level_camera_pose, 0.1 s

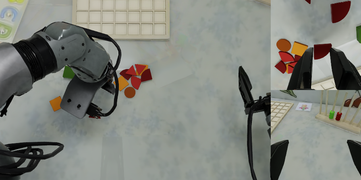R 241 576 117, -16 32 94, 99 1 17, 82. L -77 648 109, -2 100 -1, -87 -2 49, 22. Camera 686, 0 99 13, 100 0 0
R560644279484532594599501517082 L481662277498600499413498549022

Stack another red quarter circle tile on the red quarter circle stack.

L476660272494600504411493545012
